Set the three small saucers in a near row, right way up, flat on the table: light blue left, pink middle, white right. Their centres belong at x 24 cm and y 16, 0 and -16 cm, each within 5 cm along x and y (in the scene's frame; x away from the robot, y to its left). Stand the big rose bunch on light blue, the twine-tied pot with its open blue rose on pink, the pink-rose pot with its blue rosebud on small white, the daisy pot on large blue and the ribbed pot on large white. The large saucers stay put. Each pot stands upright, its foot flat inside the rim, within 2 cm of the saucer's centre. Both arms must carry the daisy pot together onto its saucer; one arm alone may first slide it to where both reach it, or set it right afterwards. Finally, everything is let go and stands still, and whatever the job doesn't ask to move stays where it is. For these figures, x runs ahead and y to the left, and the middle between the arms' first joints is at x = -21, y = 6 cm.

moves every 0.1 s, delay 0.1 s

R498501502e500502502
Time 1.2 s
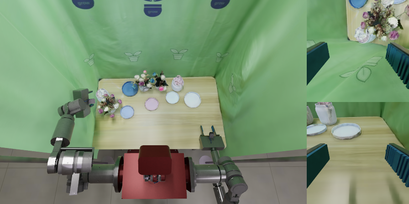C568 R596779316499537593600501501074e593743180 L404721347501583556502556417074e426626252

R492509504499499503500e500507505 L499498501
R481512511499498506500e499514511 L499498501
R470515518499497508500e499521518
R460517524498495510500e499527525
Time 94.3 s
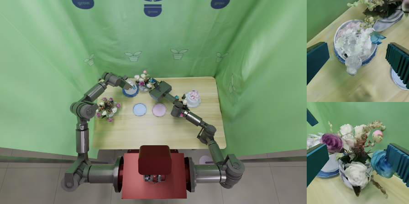C568 R491766399434529569572500569076e588743301 L450768396526591531578499437074e408678314

R489505512e478494502
R487505512e475493501
R487504512e473492500
R489503509e475492499
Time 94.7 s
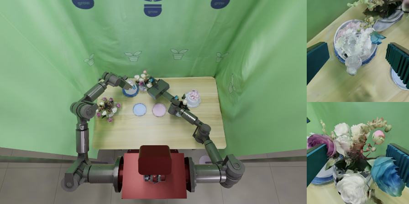C568 R487769405434529570573499569076e578740301 L450768396526591531578499437074e408678314

R490501506e477494498
R493501504500499500500e480496497
R496500502e486499496
R498502500501498498500e492501497
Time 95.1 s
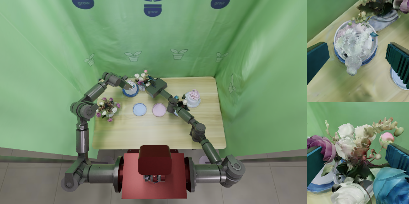C568 R483769407434529569573502568076e570737302 L450768396526591531578499437074e408678314

hold
hold
hold
hold
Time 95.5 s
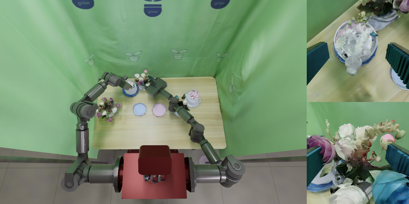C568 R483769408433529569572500570076e568737301 L450768396526591531578499437074e408678314

R500500500500500500469
R500500500500500500469
R500500500500500500479
R500500500500500500479
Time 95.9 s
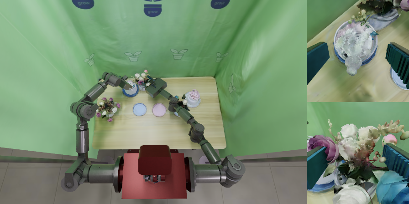C568 R483769408433529568571500570066e569736301 L450768396526591531578499437074e408678314

R501500500500500500479
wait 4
R499493502e503498503
R499479505502501501490e510492508
R500469504e519488513
R501470501e523483516
R503481498498500499490e520484513
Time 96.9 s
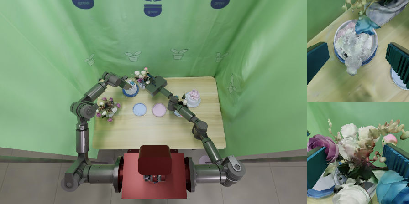C568 R483761409434528570572499569066e573733305 L450768396526591531578499437074e408678314

R502491496e514488509
R502498499e505496503
hold
hold
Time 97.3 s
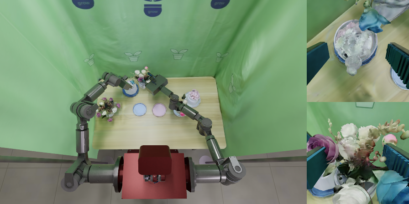C568 R483758408434530569572500569067e578729308 L450768396526591531578499437074e408678314

hold
hold
R501502497e505500501
R505507489499500499490e514505500
R510509481499499498490e524510498
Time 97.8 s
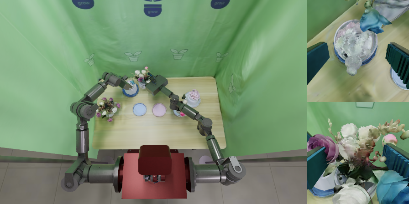C568 R484758407434529569573501569067e579729308 L450768396526591531578499437074e408678314

R515505478e529514495
R516499477e530514493
R517493482501501501490e527512493
R512493489e518508495
